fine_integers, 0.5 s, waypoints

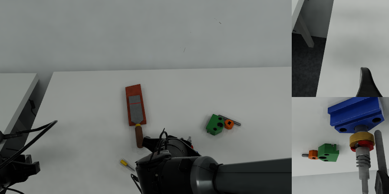R 300 -38 96, 64 -30 -71, 42 91 0, 6. L 261 337 122, 69 9 -71, 12 -99 0, 35. Camera 25 29 580, 67 2 -74, -2 -100 -5
30021,-3783,9609,5092,23120,-2099,553,26075,33713,12219,-28624,-1799,-11684,3486

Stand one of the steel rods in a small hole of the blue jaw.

30069,-3745,8618,5082,23124,-2113,0,26068,33707,12224,-28624,-1786,-11683,3533
